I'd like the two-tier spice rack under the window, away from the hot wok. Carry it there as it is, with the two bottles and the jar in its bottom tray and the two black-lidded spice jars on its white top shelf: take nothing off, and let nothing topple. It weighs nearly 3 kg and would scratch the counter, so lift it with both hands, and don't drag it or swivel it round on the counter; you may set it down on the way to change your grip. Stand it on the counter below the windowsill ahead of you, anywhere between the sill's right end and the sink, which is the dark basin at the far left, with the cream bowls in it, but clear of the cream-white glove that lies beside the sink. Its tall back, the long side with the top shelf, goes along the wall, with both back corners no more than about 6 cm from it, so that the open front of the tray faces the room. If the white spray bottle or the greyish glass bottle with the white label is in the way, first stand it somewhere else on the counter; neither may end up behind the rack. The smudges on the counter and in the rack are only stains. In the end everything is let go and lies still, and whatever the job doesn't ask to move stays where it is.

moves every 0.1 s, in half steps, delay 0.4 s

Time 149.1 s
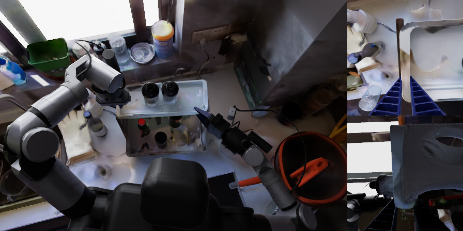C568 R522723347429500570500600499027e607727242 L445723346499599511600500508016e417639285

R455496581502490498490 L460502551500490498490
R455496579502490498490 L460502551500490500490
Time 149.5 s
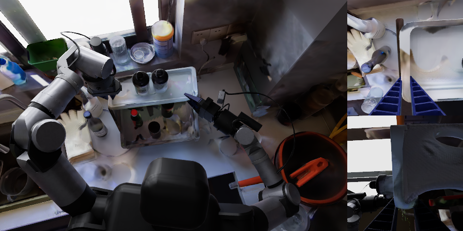C568 R512723363423500564500600499027e599730261 L435723356498599510599500515016e417643291

R466496561500494500490 L471500544502492498490
R481506542 L481508534502494498490
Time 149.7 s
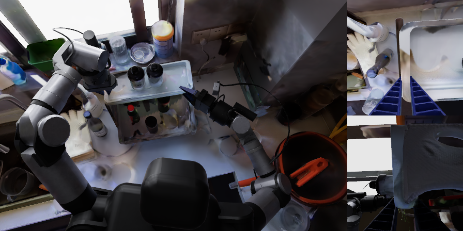C568 R507723371421500561500600499027e592731270 L431723360498599510598500519016e418646294

R489514528500498500490 L490516524
R498520513 L498524511
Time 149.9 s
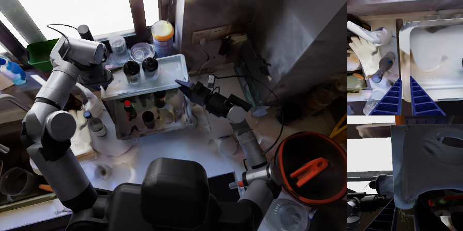C568 R503723378419500559500600499027e585730278 L426723365497599510598501522016e420650298

R501518504 L501526506
R502514500 L503522504
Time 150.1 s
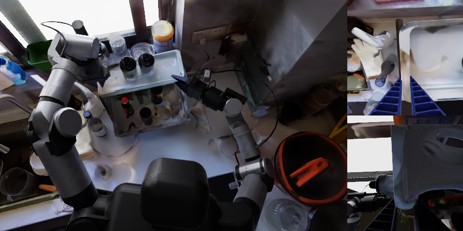C568 R499724384418500557500600500027e579729284 L423723369497599510597500524016e422654301

R502512498 L502516500
R502508498 L502514500
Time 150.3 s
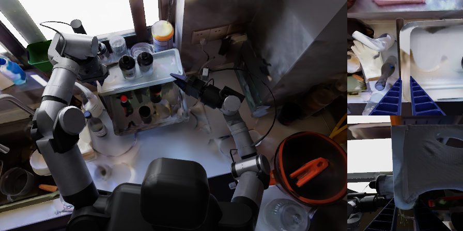C568 R498726386418501557500600499027e576729285 L422725371497599510597500525016e422656303

R502508500 L502514502
R502508500 L502512500
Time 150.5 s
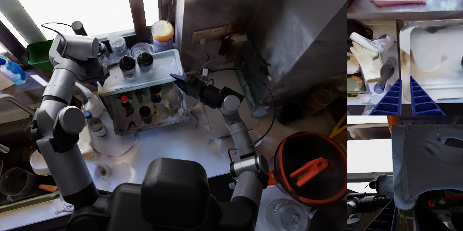C568 R498728386418501557501600499027e575729286 L422727371498599510597500525016e422657303

R502508498 L502512500
R502506498 L502508500
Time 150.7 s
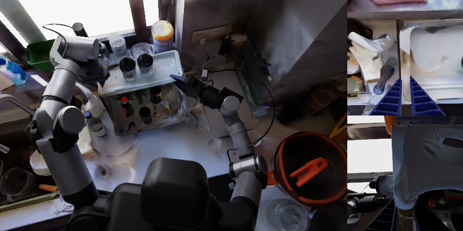C568 R498729386418501557501600499027e574730286 L422729371497599510597500525016e421657303

R502504498 L502506500
R502504498500498500524 L502504500500500500535
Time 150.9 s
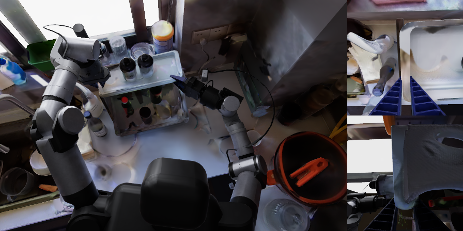C568 R498730387418501557501600500027e574730286 L422730371498599510597500525016e421657303

R502504498500498500524 L502504500500500500535
R499504496498498500519 L502504500500500500527e492508501
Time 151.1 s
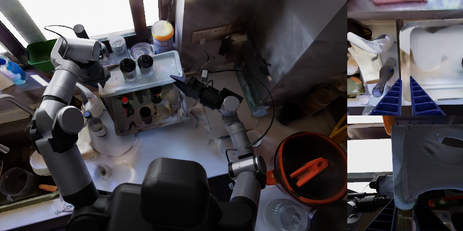C568 R498730387418500557501600500027e574730286 L422730371498599510597500525016e421657303

R497518492 L502508500498500498507e492508501
R499518494 L508508497
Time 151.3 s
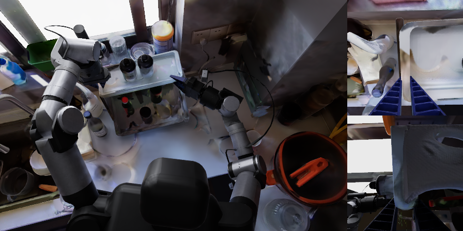C568 R498730387418500557500600500029e573730286 L422731371497599510597500525019e421657303

R501514496
R502510498
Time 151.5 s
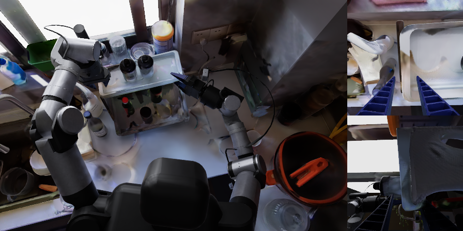C568 R499728387418498557499600501048e573730286 L422730372497599511597500526046e421657303

R502506498
hold
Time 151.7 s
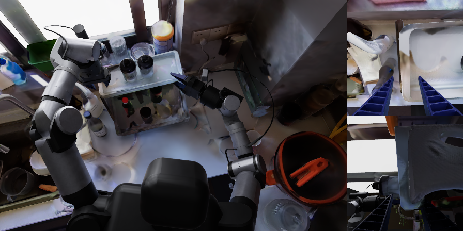C568 R498729387418499557499600501049e573730286 L423731371498599510597499525049e420658303

hold
hold
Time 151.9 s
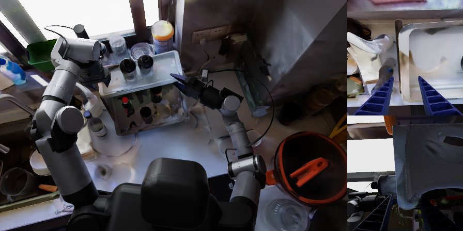C568 R498730387417500556500600500049e573730286 L422731371498599510597499526049e421658303

hold
R518500487500500500508 L500480498
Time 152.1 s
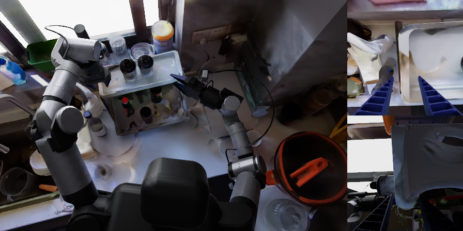C568 R498730386417500556500600500049e573730286 L423731371498599510597500525049e421658303

R536500476500500500508 L499458496
R560500461500500500507 L503442479509500503506
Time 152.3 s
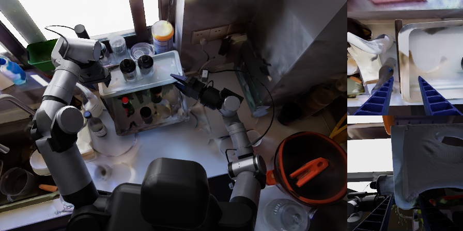C568 R498730386417500556500600500049e574730285 L423731371498599510597500525049e421658303

R573496451 L505438461517500503506
R580498448 L504452430521504505500
R576498448 L504468416526504508500
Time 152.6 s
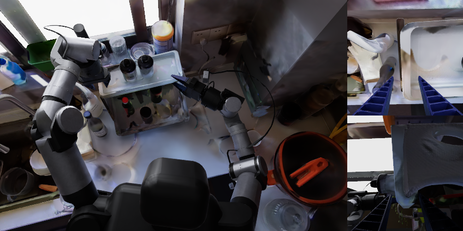C568 R501731385417500556500600500054e576731284 L422729371498600509597500526049e420657303

R556498462 L506484428519506505500
R538496473 L510490450511506502500
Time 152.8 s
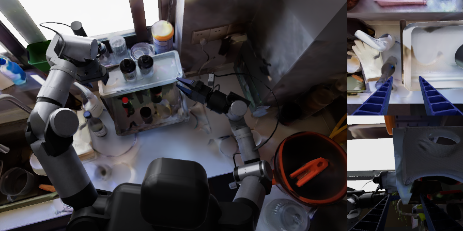C568 R507731380417501556500600500058e581732280 L422722369496599514596500527053e417652298

R518496487 L504496477
R508496497 L505498493
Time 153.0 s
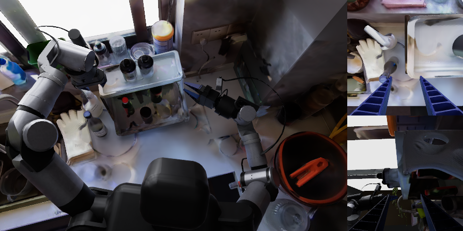C568 R515731375417501556501600500059e586733274 L421718362494597523596500528055e410645287

hold
hold
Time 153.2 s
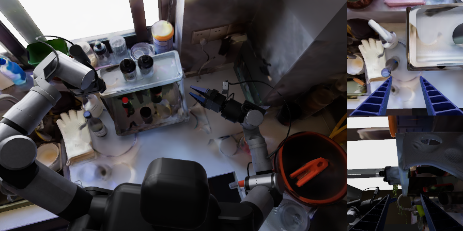C568 R521731371417501556501600500059e590734270 L421716355493596529596499526055e403642278

hold
hold
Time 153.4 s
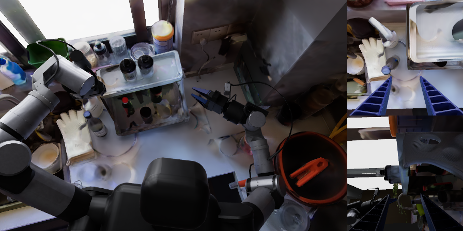C568 R522731370417501556501600500059e591734269 L422716354493595530597499526055e402642276

hold
hold
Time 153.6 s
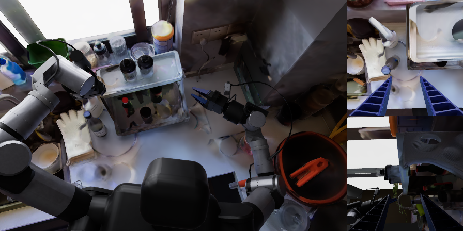C568 R522731370417501556501600500059e591734269 L422716354493595530597499526055e402641276

hold
hold
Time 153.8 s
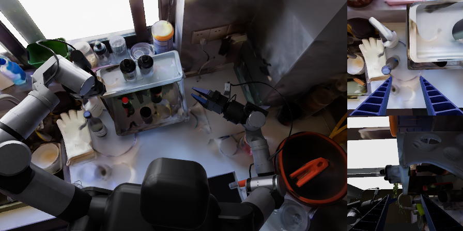C568 R522731370417500556500600500059e591734269 L422716354493595530597499526055e402641276

hold
hold
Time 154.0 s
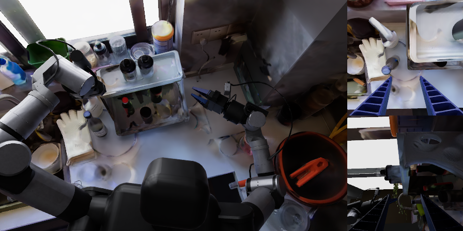C568 R522730370417500556500600500059e591734269 L422716354493595530597499526055e402641276

hold
hold
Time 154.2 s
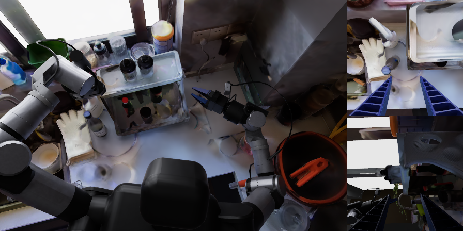C568 R522730370417500556500600500059e591734269 L422716354493595530597499526055e402641276

hold
hold
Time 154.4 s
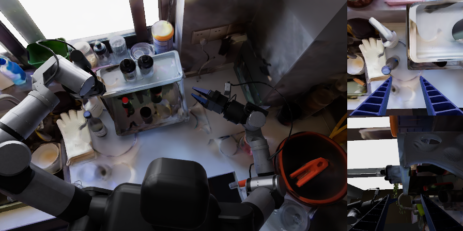C568 R522730370417500556500600500059e591734269 L422716354493595530597499526055e402641276

done
